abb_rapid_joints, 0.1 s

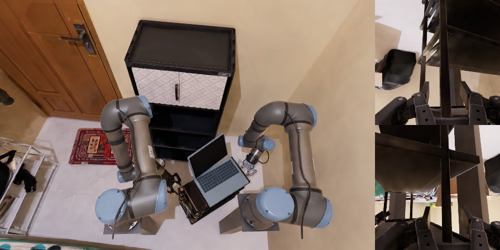R joints -100 -177 -89 -67 117 13, 284 -361 461, -71 57 -42, -63 -78 1, 48. L joints -77 -178 -122 -18 58 -27, 191 63 478, -49 -66 -57, 81 -59 0, 49. Camera -137 40 1870, 51 -3 -86, -2 -100 2
T_ROB_R: MoveAbsJ [-99.5,-176.8,-88.6,-66.7,116.6,12.7], vmax, fine, tool0;
T_ROB_R: g_MoveTo 48.2;
T_ROB_L: MoveAbsJ [-77.0,-177.9,-121.8,-18.4,57.9,-26.7], vmax, fine, tool0;
T_ROB_L: g_MoveTo 48.7;

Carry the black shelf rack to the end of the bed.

T_ROB_R: MoveAbsJ [-99.5,-176.9,-88.7,-66.4,116.6,12.7], vmax, fine, tool0;
T_ROB_R: g_MoveTo 48.6;
T_ROB_L: MoveAbsJ [-77.1,-178.1,-121.7,-18.2,57.8,-26.9], vmax, fine, tool0;
T_ROB_L: g_MoveTo 48.2;
